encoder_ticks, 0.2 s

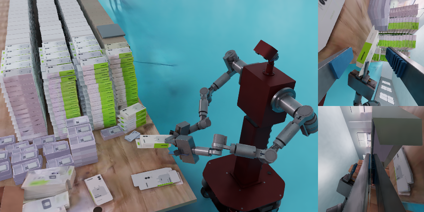R joints 150 -99 -14 45 123 52 -135, 608 -7 130, 90 40 19, 18 5 -98, 1. L joints -147 -77 141 -58 -89 36 -44, 644 105 180, 50 -78 -38, 20 -32 93, 63. Torso joints 23. Base. Head 0 54. Camera 1155 1297 1339, -29 -77 -56, -94 35 0
3759,924,1884,2566,3450,2643,509,1,380,1168,3658,1390,1031,2460,1552,63,23,0,0,2048,2048,2665

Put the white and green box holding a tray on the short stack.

3766,976,1892,2565,3360,2647,607,0,380,1168,3658,1390,1031,2460,1552,64,23,0,0,2048,2048,2665
